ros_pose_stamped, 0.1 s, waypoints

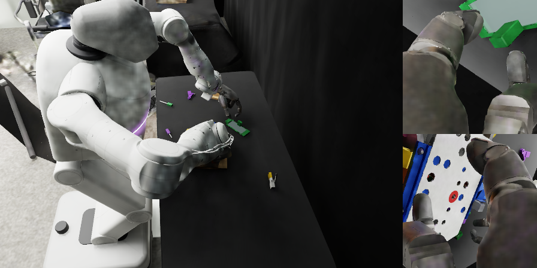R 371 -66 171, -47 45 -76, -83 7 55, 48, tips -51 -67 200, -48 -125 200, -24 -78 97, -5 -82 91, 16 -87 80. L 536 213 57, 7 -57 -82, 82 50 -28, 33, tips -47 74 197, -45 114 197, -25 77 99, -5 79 94, 14 83 85. Camera 259 -829 1058, 8 68 -73, 99 -12 0
right_pose: {position: {x: 0.3712, y: -0.0662, z: 0.1707}, orientation: {x: 0.589, y: -0.730, z: -0.344, w: 0.044}}
right_gripper: {position: 0.0476}
right_thumb: {thumb_x: -0.0512, thumb_y: -0.0673, thumb_z: 0.1996}
right_index: {index_x: -0.0482, index_y: -0.1248, index_z: 0.2004}
right_middle: {middle_x: -0.0243, middle_y: -0.0778, middle_z: 0.0966}
right_ring: {ring_x: -0.0045, ring_y: -0.0817, ring_z: 0.0914}
right_little: {little_x: 0.0162, little_y: -0.0873, little_z: 0.0805}
left_pose: {position: {x: 0.5364, y: 0.2131, z: 0.0566}, orientation: {x: 0.430, y: 0.851, z: -0.250, w: 0.168}}
left_gripper: {position: 0.0330}
left_thumb: {thumb_x: -0.0466, thumb_y: 0.0736, thumb_z: 0.1972}
left_index: {index_x: -0.0449, index_y: 0.1144, index_z: 0.1969}
left_middle: {middle_x: -0.0253, middle_y: 0.0768, middle_z: 0.0994}
left_ring: {ring_x: -0.0053, ring_y: 0.0792, ring_z: 0.0940}
left_little: {little_x: 0.0137, little_y: 0.0828, little_z: 0.0846}

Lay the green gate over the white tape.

right_pose: {position: {x: 0.3711, y: -0.0657, z: 0.1708}, orientation: {x: 0.591, y: -0.728, z: -0.345, w: 0.036}}
right_gripper: {position: 0.0495}
right_thumb: {thumb_x: -0.0508, thumb_y: -0.0683, thumb_z: 0.1994}
right_index: {index_x: -0.0476, index_y: -0.1231, index_z: 0.2001}
right_little: {little_x: 0.0162, little_y: -0.0874, little_z: 0.0804}
left_pose: {position: {x: 0.5364, y: 0.2158, z: 0.0525}, orientation: {x: 0.444, y: 0.844, z: -0.242, w: 0.176}}
left_gripper: {position: 0.0356}
left_thumb: {thumb_x: -0.0464, thumb_y: 0.0740, thumb_z: 0.1971}
left_index: {index_x: -0.0447, index_y: 0.1138, index_z: 0.1967}
